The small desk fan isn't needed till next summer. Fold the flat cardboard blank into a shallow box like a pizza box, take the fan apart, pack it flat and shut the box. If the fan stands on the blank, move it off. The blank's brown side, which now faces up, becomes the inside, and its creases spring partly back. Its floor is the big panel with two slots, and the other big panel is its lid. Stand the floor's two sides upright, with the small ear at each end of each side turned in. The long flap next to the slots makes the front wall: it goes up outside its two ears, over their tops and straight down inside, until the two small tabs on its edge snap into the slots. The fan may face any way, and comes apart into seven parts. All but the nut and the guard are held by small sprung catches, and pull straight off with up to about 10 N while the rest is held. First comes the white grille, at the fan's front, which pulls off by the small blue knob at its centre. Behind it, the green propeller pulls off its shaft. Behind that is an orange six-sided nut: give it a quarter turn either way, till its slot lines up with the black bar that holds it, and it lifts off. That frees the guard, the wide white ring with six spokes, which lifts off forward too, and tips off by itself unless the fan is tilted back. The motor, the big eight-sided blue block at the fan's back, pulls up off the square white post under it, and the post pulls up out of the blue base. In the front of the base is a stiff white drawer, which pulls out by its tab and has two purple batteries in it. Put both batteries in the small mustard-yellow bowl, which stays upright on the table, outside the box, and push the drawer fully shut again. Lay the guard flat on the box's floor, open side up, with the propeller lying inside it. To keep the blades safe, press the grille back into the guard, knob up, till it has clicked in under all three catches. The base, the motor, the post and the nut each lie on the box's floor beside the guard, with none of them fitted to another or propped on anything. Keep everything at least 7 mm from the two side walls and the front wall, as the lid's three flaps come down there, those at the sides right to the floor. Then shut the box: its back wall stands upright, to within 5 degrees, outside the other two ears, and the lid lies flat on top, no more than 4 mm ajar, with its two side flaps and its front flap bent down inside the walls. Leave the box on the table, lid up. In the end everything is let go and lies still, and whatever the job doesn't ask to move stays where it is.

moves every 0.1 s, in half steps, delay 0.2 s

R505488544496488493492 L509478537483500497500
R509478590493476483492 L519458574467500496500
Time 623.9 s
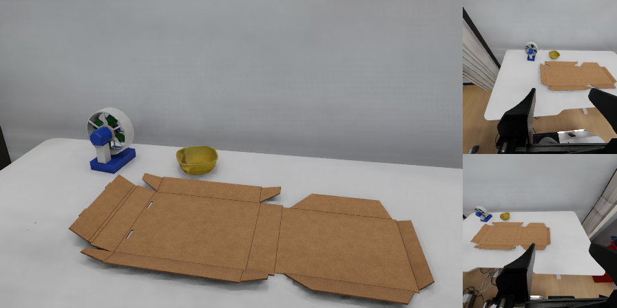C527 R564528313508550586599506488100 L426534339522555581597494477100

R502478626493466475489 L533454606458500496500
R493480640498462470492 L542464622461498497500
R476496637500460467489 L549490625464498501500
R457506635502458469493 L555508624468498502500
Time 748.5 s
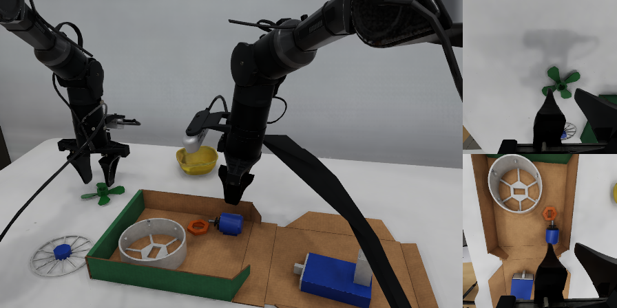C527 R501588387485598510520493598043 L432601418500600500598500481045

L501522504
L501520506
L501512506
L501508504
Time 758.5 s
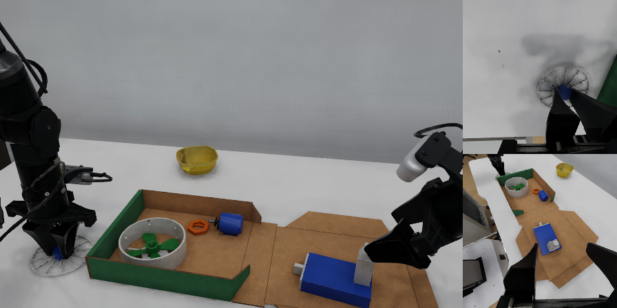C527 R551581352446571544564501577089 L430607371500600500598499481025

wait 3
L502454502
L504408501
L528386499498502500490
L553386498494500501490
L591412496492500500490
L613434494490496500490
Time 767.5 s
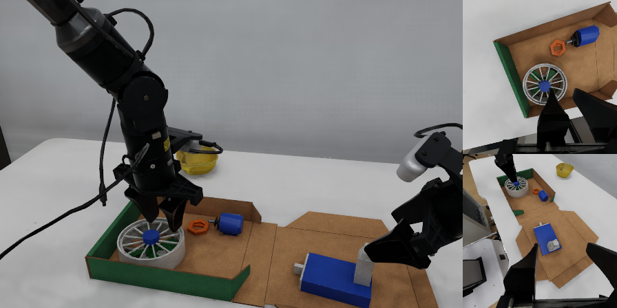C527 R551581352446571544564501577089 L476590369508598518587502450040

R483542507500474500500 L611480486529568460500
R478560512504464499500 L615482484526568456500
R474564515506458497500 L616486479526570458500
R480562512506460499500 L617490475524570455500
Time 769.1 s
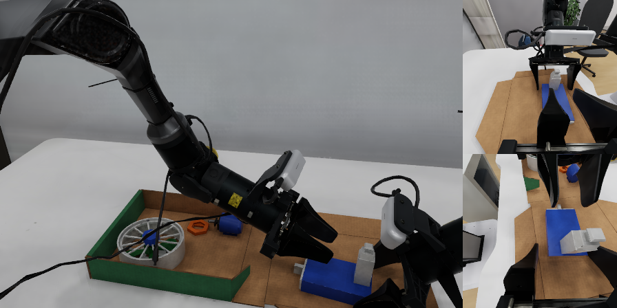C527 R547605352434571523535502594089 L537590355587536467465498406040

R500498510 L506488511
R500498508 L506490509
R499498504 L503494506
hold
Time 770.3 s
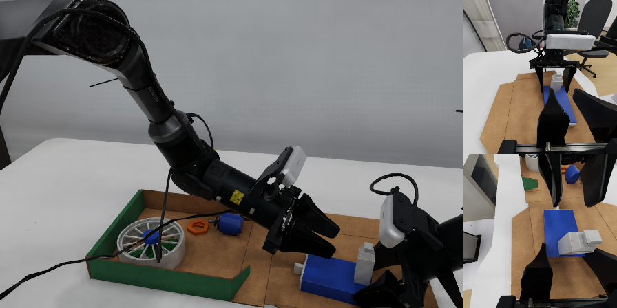C527 R547605353434571524534500594064 L538588356588534467465500406040

hold
hold
hold
hold
L515508495
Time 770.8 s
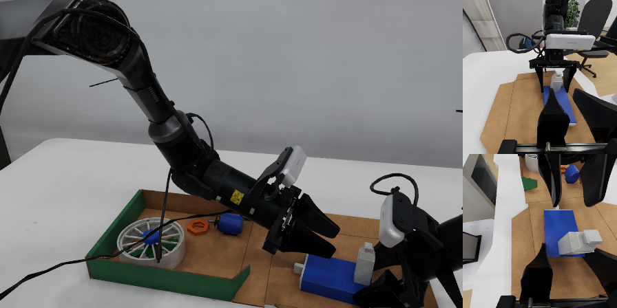C527 R547605353434571524535500594064 L538588356588534467465500406040

L529516490
L540526484
L545532479
L541532482
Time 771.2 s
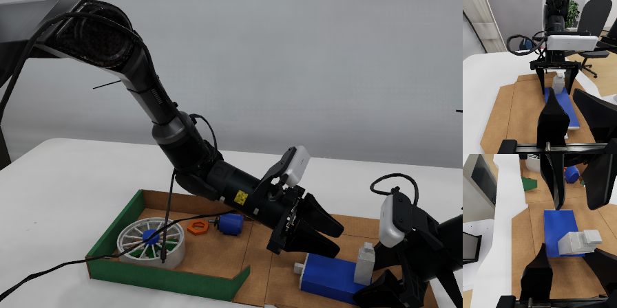C527 R547605353434571524535501594064 L540589356588533467465501406040

L536530487
L531526490
L527524491
L521520492
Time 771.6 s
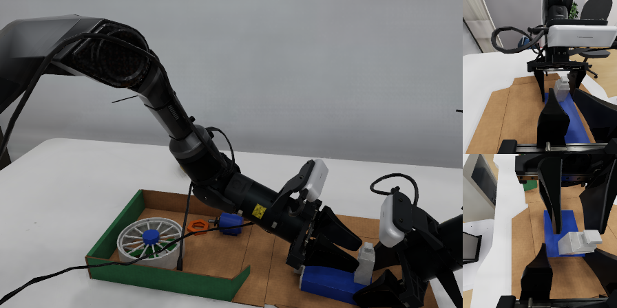C527 R547605353434571524535501594064 L546593353588533466464501407040

L519518492
L513514493
L509512494
L506510497
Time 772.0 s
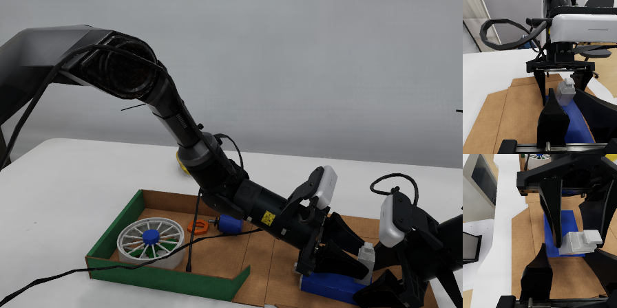C527 R547605353434571524535501594064 L549595352588533467464500407040

L504510497
L504510497
L504508497
L502506498
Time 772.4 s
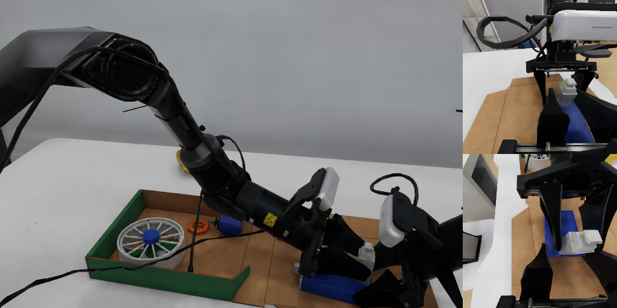C527 R547605353434571524535501594064 L550595352588534467465500406040

hold
hold
L500500500500500500460
L500500500500500500460
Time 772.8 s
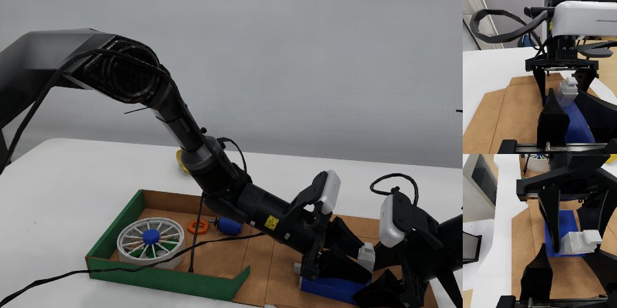C527 R547605353434571524535501594064 L550596352588535467465500406040

L500500500500500500476
L500500500500500500480
L500500500500500500480
L500500500500500500480
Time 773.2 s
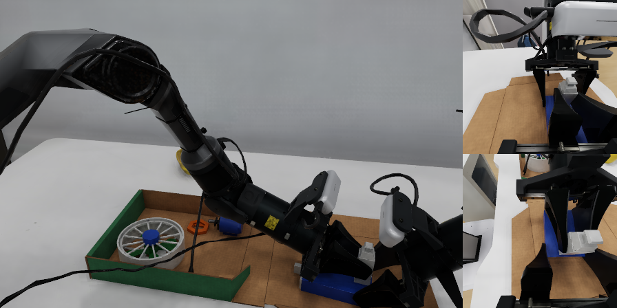C527 R547605353434571524535501594064 L550596352588534467465500406021

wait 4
R506506497500500498490 L500492502500500498490
R509514494497500494490 L502486502499500496490
R513520491494500491490 L502480502499500494490
R516526489494500489490 L502474502498502492490
R516526489494500489490 L504468501498502490490
R516524489494500489490 L505462503496502489490
R514522489494500489490 L505456503495502487490
R514522489494500489490 L507450503495502485490
R515522491494500489490 L507444503495502483490
R517524491494500489490 L507438503494502481490
R515522491494500491490 L509432502494502479490
R515522491494500491490 L509426504495502476490
R517522491494502491490 L511426504495504476490
R515522491494502491490 L511428504498504478490
R515522491494502491490 L511428504498504478490
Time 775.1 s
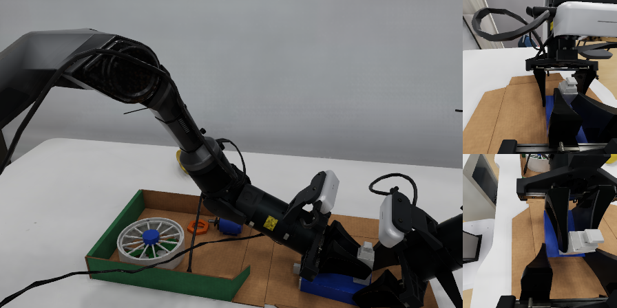C527 R546605353434571523534501594064 L550596352588534468466498406021

R515522491494502491490 L511428504498504478490
R515522491494502491490 L511428504498504478490
R515522491494502491490 L511428504498504478490
R517522491494502491490 L511430502498504478490
R517522491494502491490 L511440502499504482490
R517522491494502491490 L500496502
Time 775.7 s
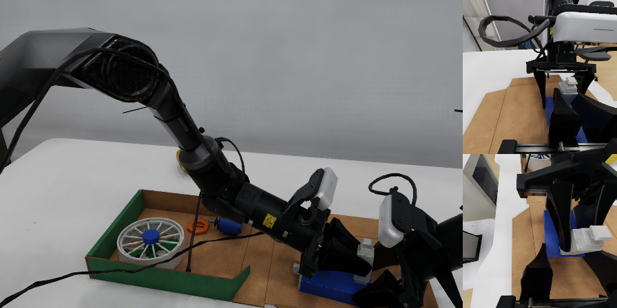C527 R546605353434571523534501594064 L551591352590528466465499406021

R515520491494502491490 L495526497499500506490
R515520491494502491490 L497526496500500508490
R515522491494502491490 L497524496499500506490
R515522491494502491490 L497524496499500506490
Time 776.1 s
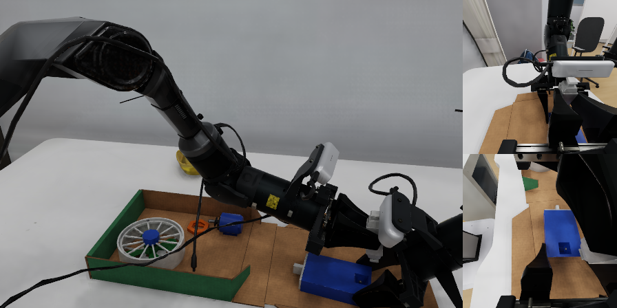C527 R546605353434572523534500594064 L552583353591521465464501407021

R515520491494502491490 L497522496501500506490
R515520491494502491490 L497520496501500506490
R515522491494502491490 L497518496
R514522489494502491490 L497512496
R515520491494502491490 L497508496
R514520489494500491490 L499504496
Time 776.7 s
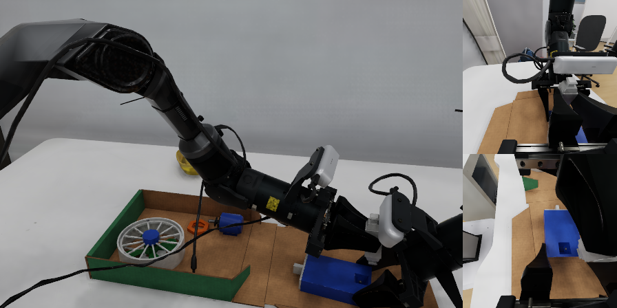C527 R546605353434572523534501594064 L552585353591522466465501406021

R514522489494500491490 L499502496
R515520491494502491490
R515520491494502491490
R515522491494502491490
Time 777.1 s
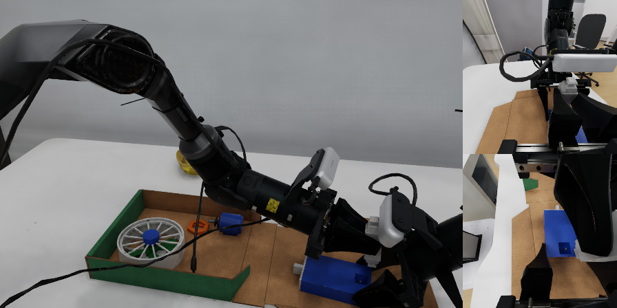C527 R546605353434572523534501594064 L552586353591523466465501406021

R509514494497502494490 L454490513
R506508497498502498490 L407480524
R500502498500500500490 L395476537512488510490
R496494501501500504490 L406472551526476517490
R496496503 L421480552542468528490
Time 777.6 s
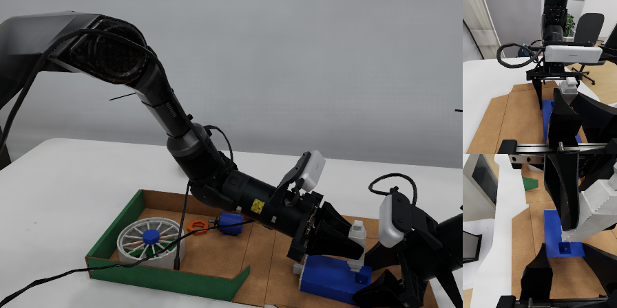C527 R546605353434572523534501594064 L543587353590526466465498406021

L427492553552464535490
L424500560555466542490
L422502560556468546490
L418502561553474553490
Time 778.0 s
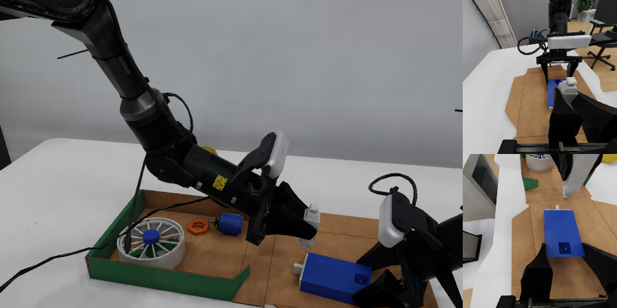C527 R546605353434572523534501594064 L529584360588547487478515404021

L412504560550478557490
L404506562543480563490
L398508561535480566490
L393510560528480570490
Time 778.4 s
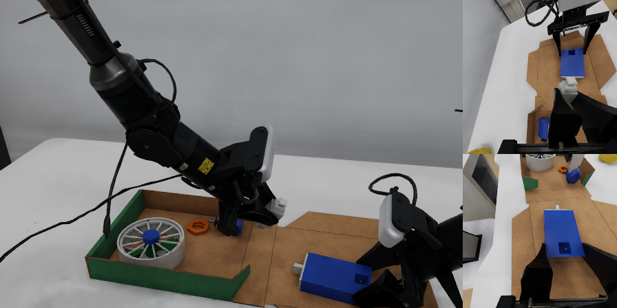C527 R546605353434572523534501594064 L516586370569571515482537409021

L392508560522480573490
L392504562510482573490
L392502560500480573490
L390506554483478569490
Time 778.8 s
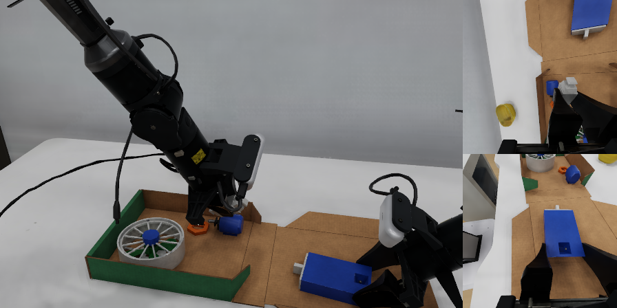C527 R546605353434571523534501594064 L498588379534588533474543413021

L384516551468472567490
L381518546452470558490
L384518541442470548490
L418512520457480529490
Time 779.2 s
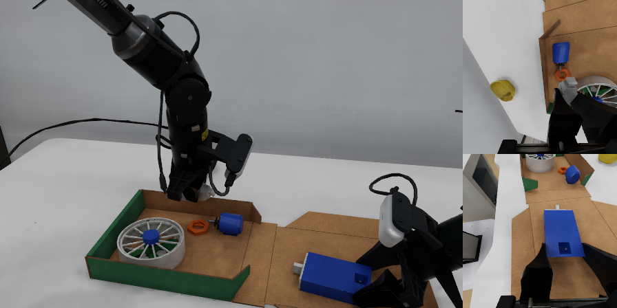C527 R546605353434571524534501594064 L483589389496596528471526408021

L456506503474490515490
L484502493489496504490
L499498496
L499498496
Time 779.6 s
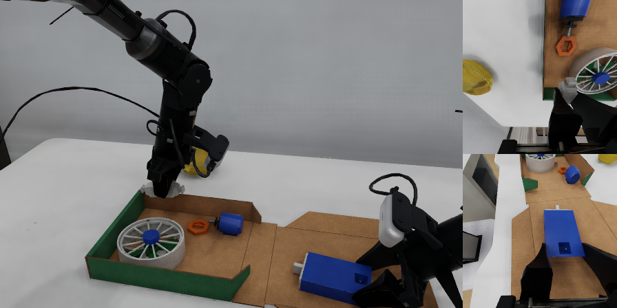C527 R546605353434571524534501594064 L470591394477597507480502402021

hold
hold
hold
hold
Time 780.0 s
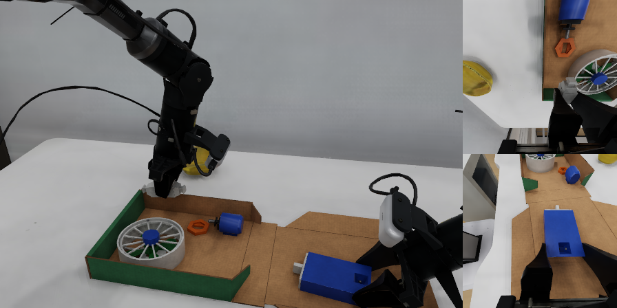C527 R546605353434571524534501594064 L470591393477597506480501402021

hold
L498518500501500506490
L498534502502500512490
L496546503503500518490
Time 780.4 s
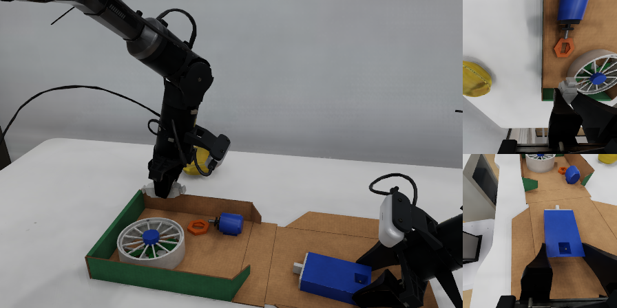C527 R546605353434571524534501594064 L470591393477597505480500402021

L498548502506500519490
L500542500505500513490
L500536502505500507490
L503530504
